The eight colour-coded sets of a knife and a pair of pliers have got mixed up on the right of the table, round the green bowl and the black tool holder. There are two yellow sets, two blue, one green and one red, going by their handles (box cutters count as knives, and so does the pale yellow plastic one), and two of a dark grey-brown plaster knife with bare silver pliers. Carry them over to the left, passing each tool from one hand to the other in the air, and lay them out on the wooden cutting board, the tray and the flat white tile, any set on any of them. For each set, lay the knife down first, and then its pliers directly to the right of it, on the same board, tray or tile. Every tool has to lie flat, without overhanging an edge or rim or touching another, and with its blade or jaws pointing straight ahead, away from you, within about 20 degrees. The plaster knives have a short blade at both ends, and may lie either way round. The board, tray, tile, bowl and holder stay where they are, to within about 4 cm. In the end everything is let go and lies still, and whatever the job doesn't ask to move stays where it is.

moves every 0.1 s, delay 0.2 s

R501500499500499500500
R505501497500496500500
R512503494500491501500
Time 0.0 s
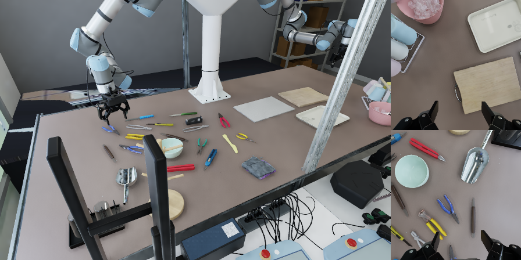C535 R401656487505600499422503438088 L765642651497600498401497488087

R521506489499485502500
R530508485499478502500
R540511482499471503500
R550513479499465503500
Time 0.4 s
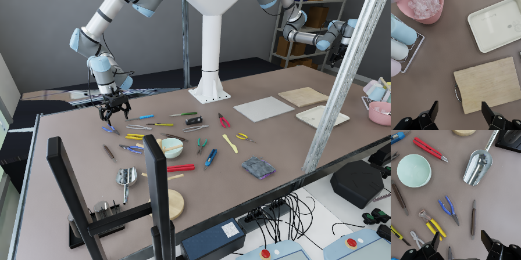C535 R403657486504600499426503433088 L765642651497600498401497488087

R560516478499459504500
R570518478499454504500
R580521479499449504500
R589523481499445504500
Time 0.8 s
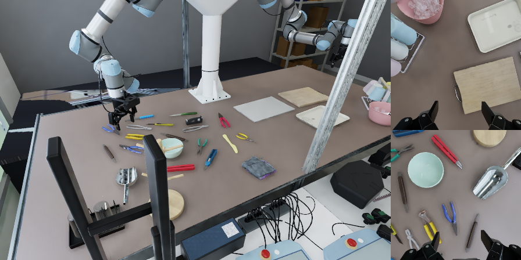C535 R414660481502600499447500415088 L765642651497600498401497488087

R598525485499442504500
R607527490500439504500
R614529496500437503500
R621530503501435503500
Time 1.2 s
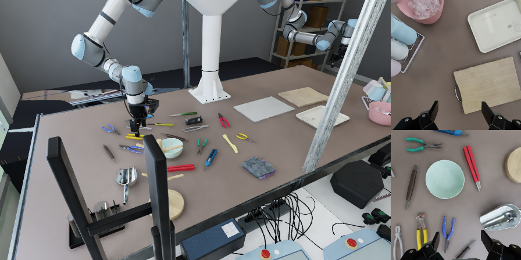C535 R435665476499600499489499401088 L765642651497600498401497488087

R625531511501434503500
R597523511501449502500
R599523517501449501500
R602523524501449501500
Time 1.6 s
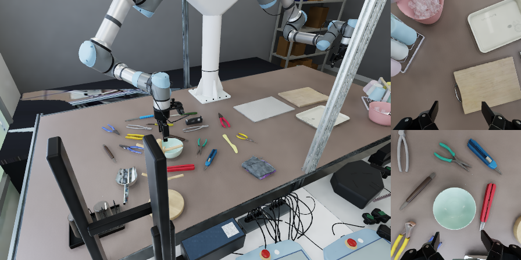C535 R462672475497600498541499409088 L765642651497600498401497488087

R611525532502445501500
R619525540502441501500
R593520534501454500500
R592519539501454500500
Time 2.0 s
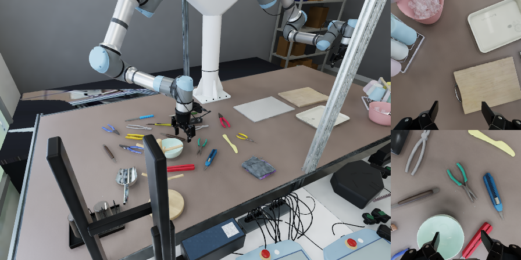C535 R487678480497600498575501434088 L765642651497600498401497488087

R591518543502455500500
R595517549502453500500
R597516554502453499500
R592515557502454499500
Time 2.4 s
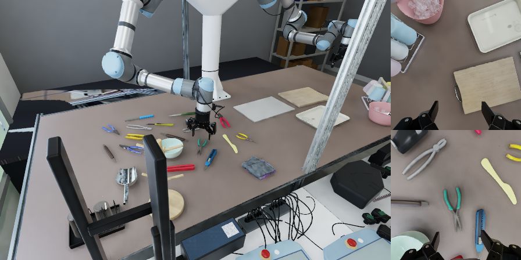C535 R510682489498600498595502469088 L765642651497600498401497488087

R584513556502458499500
R574511552501463499500
R563508546501468499500
R550506538501475499500
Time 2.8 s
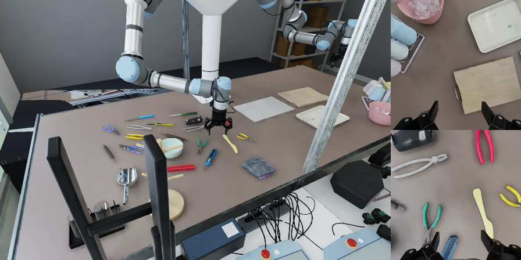C535 R532686501499600499600501507088 L765642651497600498401497488087

R536504528501482499500
R523503519500488499500
R514502511500493500500
R508501506500496500500
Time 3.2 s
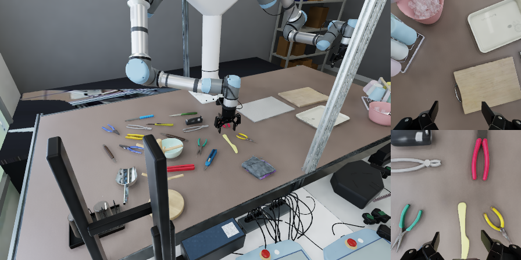C535 R545688511500600500596500529088 L765642651497600498401497488087

R504500503
R502500501
hold
hold
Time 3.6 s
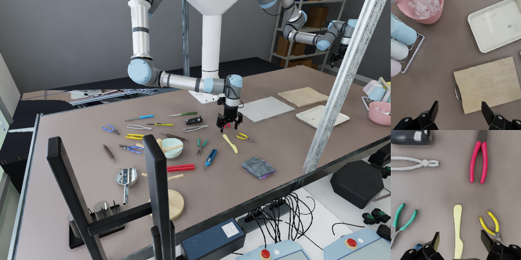C535 R548688512500600500594500533088 L765642651497600498401497488087

hold
R501505500500500500460
R500509500500500500460
R500513500500500500460
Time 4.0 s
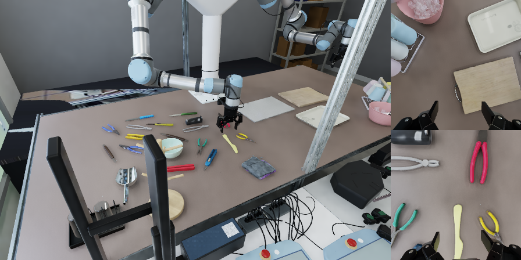C535 R548688512500600500594500533088 L765642651497600498401497488087

R500515500
R500515500500500500474
R500514500500500500490
R500513500
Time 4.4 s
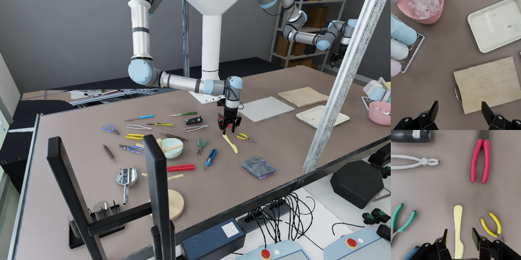C535 R548691512500600500594500534052 L765642651497600498401497488087

R500512500
R500510500
R500509500
R500508500
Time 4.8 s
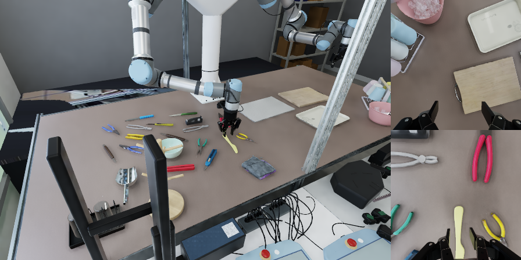C535 R547694512500600500594500534046 L765642651497600498401497488087

R500508500
R501507499
R501506500
R501505500
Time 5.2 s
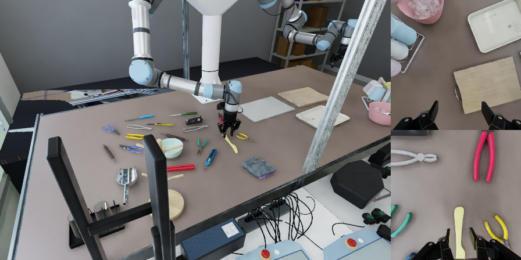C535 R547696512500600500594500534046 L765642651497600498401497488087

R501505500
R500504500
R500504500
R500504500
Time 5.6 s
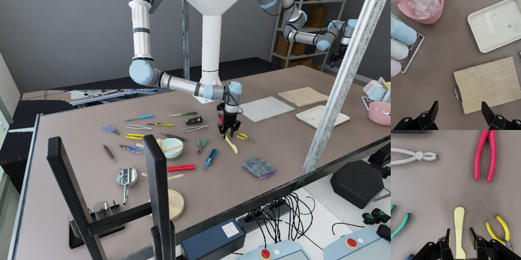C535 R547697512500600500594500534046 L765642651497600498401497488087

R501504500
R501504500
R501504500
R501504500
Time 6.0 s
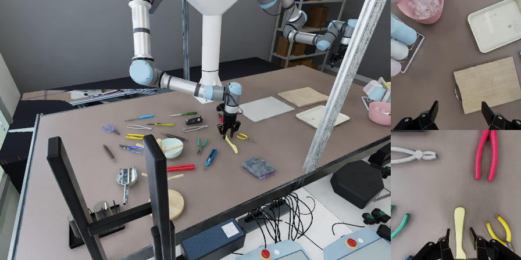C535 R547698512500600500594500534046 L765642651497600498401497488087

R501504500
R500504501
R500504501
R500503501
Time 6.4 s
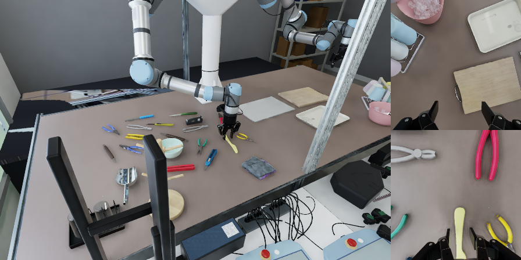C535 R547699512500600500594500534046 L765642651497600498401497488087

R500503500
hold
hold
hold
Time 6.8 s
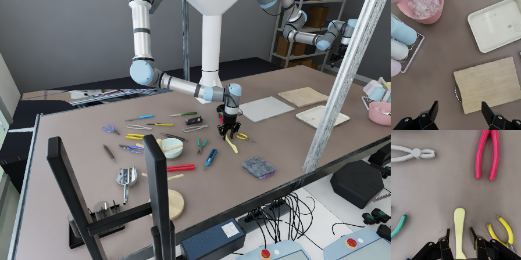C535 R547700512500600500594500534046 L765642651497600498401497488087

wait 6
R500500500
R500501500
hold
hold
hold
R500501500
hold
hold
R500501500
hold
R500501500
hold
R500501500
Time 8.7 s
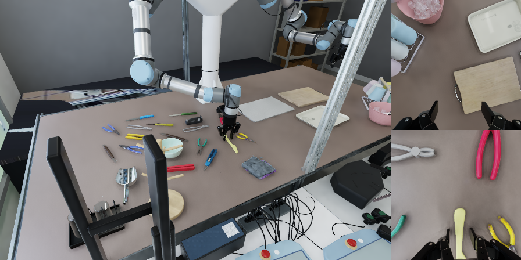C535 R547701512500600500594500534046 L765642651497600498401497488087

hold
R500501500
hold
hold
R500501500
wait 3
R500501500
hold
R500500500
hold
hold
R499499500
R499498500
R499497500
R499497500
R499498500
hold
R499500500
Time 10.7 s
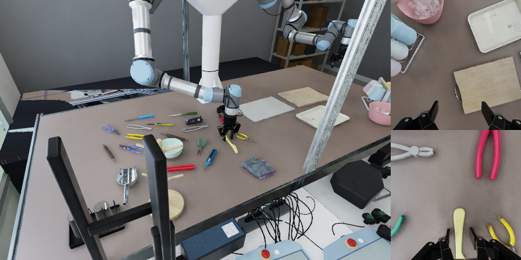C535 R548701512500600500594500534046 L765642651497600498401497488087

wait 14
R500500500500500500460
R500500500500500500460
R500500500500500500460
hold
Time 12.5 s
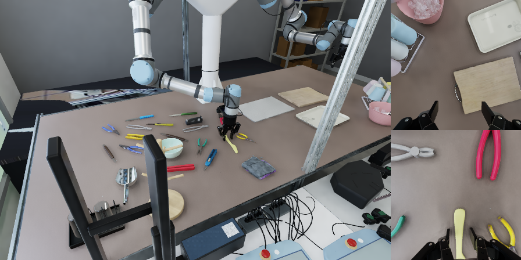C535 R547701512500600500594500533045 L765642651497600498401497488087

R500500499500500500471
R499497499500500500476
R499495499500500500476
R499492499500500500476
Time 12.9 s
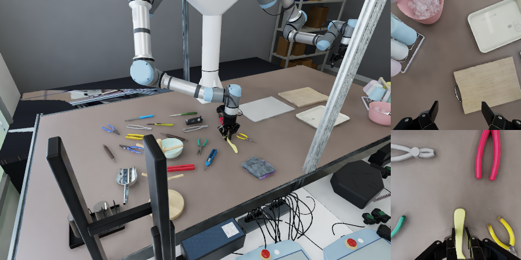C535 R547701512500600500594500534025 L765642651497600498401497488087

R499482499
R500472499
R501459504
R502449510
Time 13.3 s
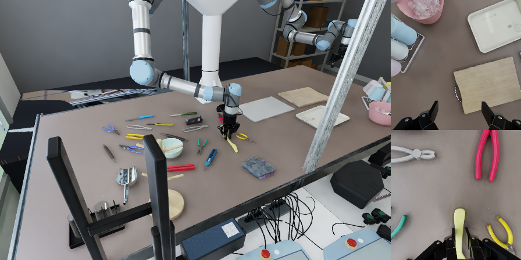C535 R547699513500600500594500534025 L765642651497600498401497488087

R501457509
R501469507
R500481504
R500490501
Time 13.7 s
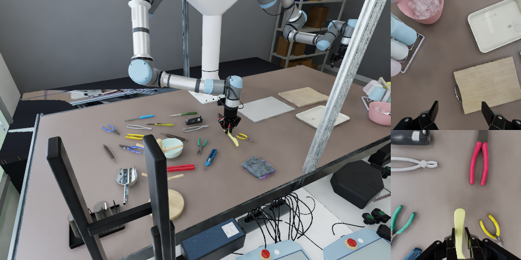C535 R548689514500600500594500534025 L765642651497600498401497488087

R500495500
R499498499
hold
hold
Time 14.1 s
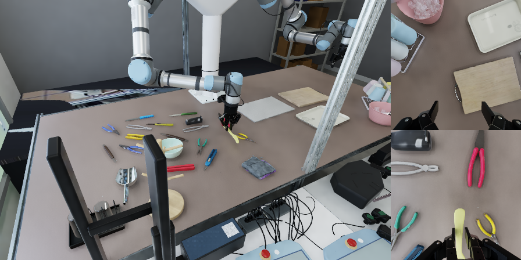C535 R548686515500600500594500534025 L765642651497600498401497488087

hold
R504496506500498500490
R516487526500494500490
R530474555499487500490
R545457592499479501490
R553440624499472501490
R543448605500476501490
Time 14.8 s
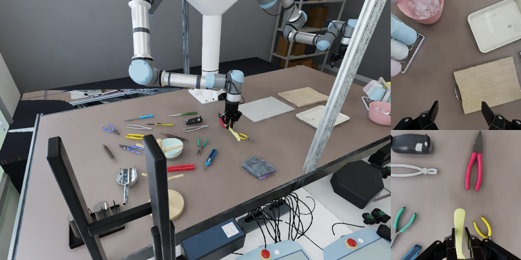C535 R551683520499600500593500538025 L765642651497600498401497488087

R539436622500472500490
R525452590500479500490
R521439607500475500490
R513429618500471500490
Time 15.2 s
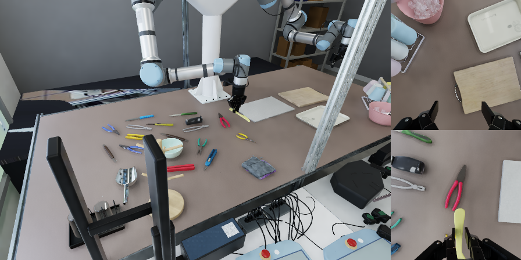C535 R562670547499600500583501556025 L765642651497600498401497488087

R508440596500476500490
R500434601501474499490
R493434594501475499490
R488437587501476499490
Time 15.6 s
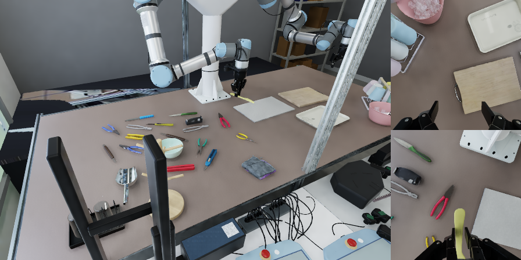C535 R566655572499600499569501572025 L765642651497600498401497488087

R488448569501480499490
R490464547500486499490
R494478528500492499490
R497488515500496500490
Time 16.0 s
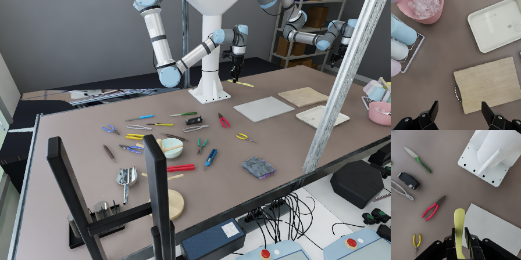C535 R565641592499600500554500584025 L765642651497600498401497488087

R499494508
R500497504
R500498503
R501499502
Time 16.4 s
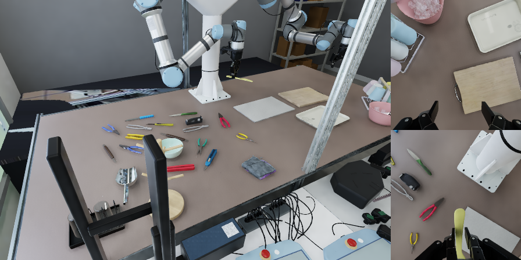C535 R563637597500600500550500587025 L765642651497600498401497488087

R501499502
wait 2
L499500498
L495500492500499500500
L489499482501497500500
L481499470501496501500
L472498457501494501500
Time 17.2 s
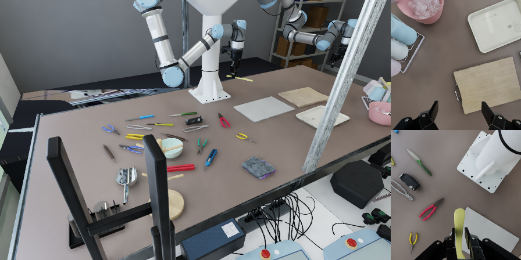C535 R563636597500600500549500587025 L764643651497600498401497488087

L462497445501492501500
L451498434502490501500
L439498425502488502500
L427499418503486502500
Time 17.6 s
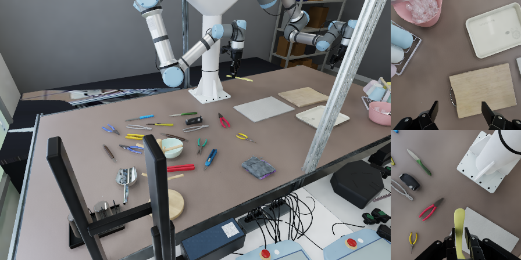C535 R564636598500600500549500587025 L758642642497600499401496483087

L415499413503485503500
L402500410503484503500
L420500431502487502500
L410500432503486503500
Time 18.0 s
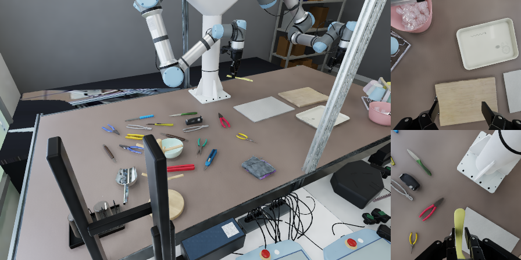C535 R564636598499600500549500587025 L742642623495600501404495472087

L399500433503485503500
L381500430504483504500
L402500444503487503500
L390499446504486504500
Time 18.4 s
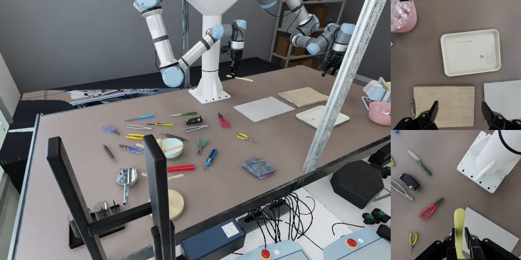C535 R564636598500600500549500587025 L720642606493600502408494461087

L379498450504485504500
L402498462503488503500
L386496463504486504500
L375494466505484504500
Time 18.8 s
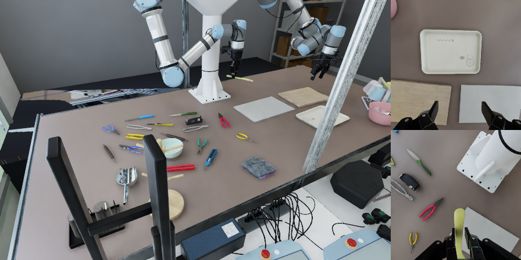C535 R564636598500600500549500587025 L694642593489599504414493450087

L398495474504487503500
L385493477505486504500
L376490482506485504500
L400491488505488504500
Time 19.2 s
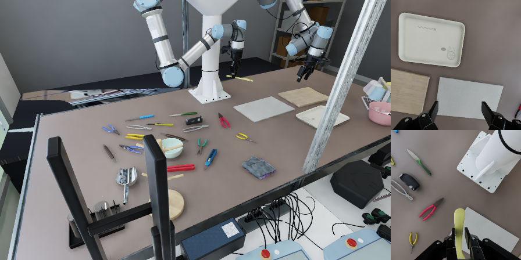C535 R564636598500600500549500587025 L667641585486599506421493439087

L389488491505487504500
L383486496506486505500
L372482501507484505500
L398485503506488504500
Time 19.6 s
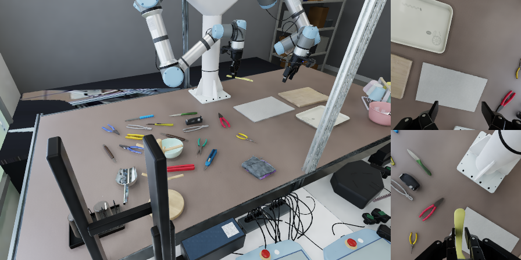C535 R564636598500600500549500587025 L641639581482598509428493430087

L397482507506487504500
L401481511507488504500
L399479514507487504500
L402477516507488504500
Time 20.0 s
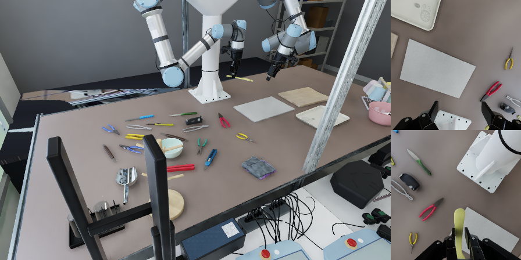C535 R564636598500600500549500587025 L615636582477597512437495422087

L410477518507489504500
L423479517506490503500
L438482515505492503500
L455486512504494502500
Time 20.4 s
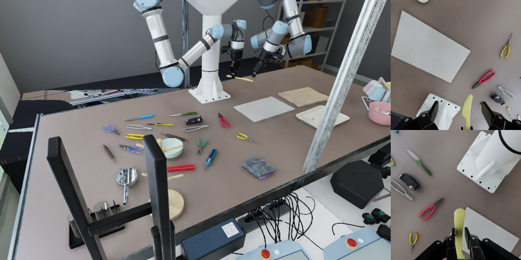C535 R564636598500600500549500587025 L592631586473595515446498416087

L471491508503497501500
L483494505
L490497503
L495498502
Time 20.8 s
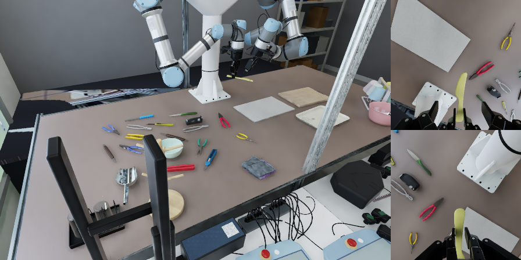C535 R564636598500600500549500587025 L580628589471594517450500413087

L497499501
L498499500
hold
hold
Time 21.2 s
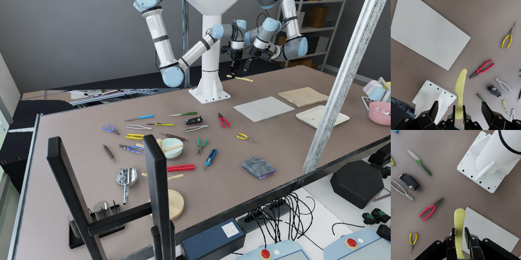C535 R564636597500600500549500587025 L578627589471594517451501413087

hold
R505489498500499499490
R510479495500498499490
R513470494
R514465494
R512471495
R509477496
R506485498
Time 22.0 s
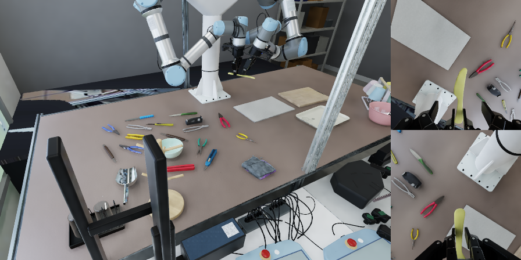C535 R566631596500600500548500588025 L578627589471594517450501413087

R504491499
R502495499
R501497500
hold
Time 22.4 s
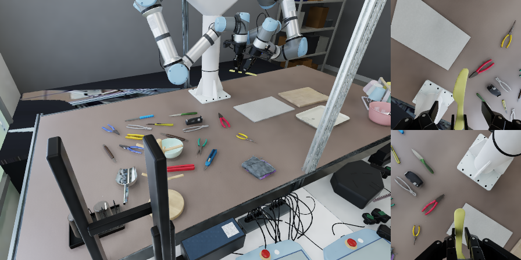C535 R567626595500600500548500588025 L578627589471594518450501413087

hold
hold
hold
L500500500499500500460
L500500500499500500460
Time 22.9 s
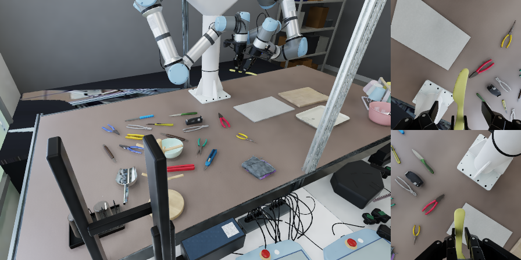C535 R568626595500600500548500588025 L578627589471594518450501413087

L500500500499500500460
hold
L500500501500500500460
L500500501500500500460
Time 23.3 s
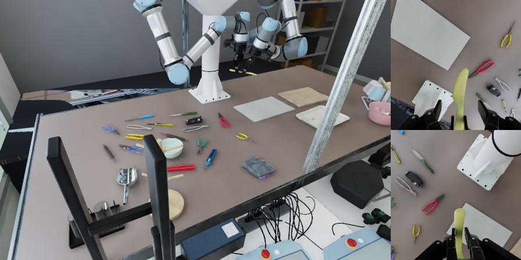C535 R568626595500600500548500588025 L578627589470594517450500413068

L500500501500500500460
L500500500500500500460
L500500500500499500460
L500500500500500500473
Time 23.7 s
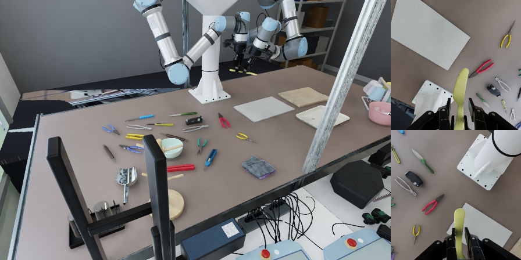C535 R568626595500600500548500588025 L578627589470594517450500413033

L500500500500500500473
R501500500500500500517 L500500500500500500473
R501500500500500500517
R501500500500500500517
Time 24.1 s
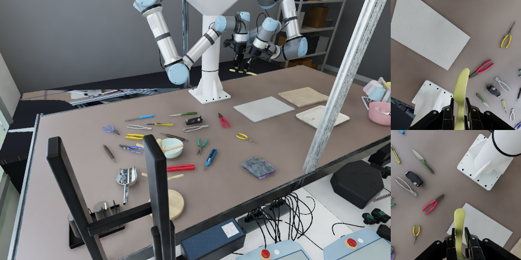C535 R568626595500600500548500588025 L578627589470594517451500413027

R500500500500500500517
R500496500500500500511
R500493500
R500483500
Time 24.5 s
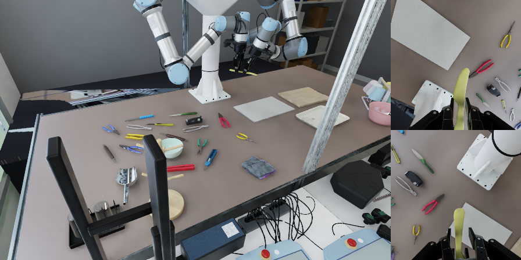C535 R568626595501600500548500588042 L578627589470594517451500413027

R499474500
R499468499500500500528
R499466499500500500528
R499473499500500500528
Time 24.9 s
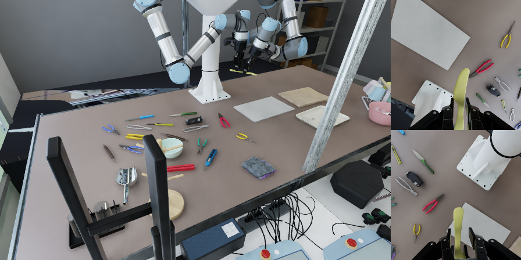C535 R568622596501600500548500588042 L578627589470594517451500413027

R499482499500500500528
R499489499500500500512
R499495499
R499497499
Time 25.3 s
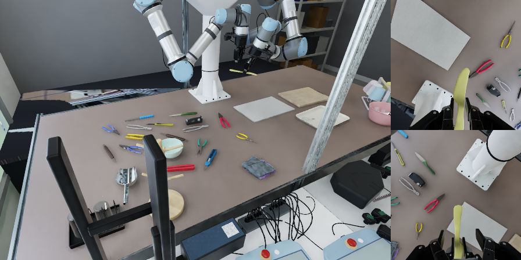C535 R568616596501600500548500588070 L578627589470594517451500413027

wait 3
L505505500
L519520500500504500490
L541542502499509499490
L568567507499515498490
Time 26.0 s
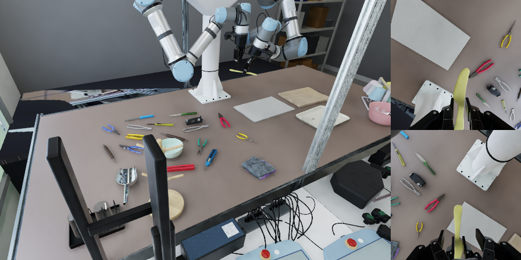C535 R568615595501600500548500588070 L578627589470594517451500413027

L596589515499520498490
L582576514499517498490
L601587524499520499490
L576564520499515499490
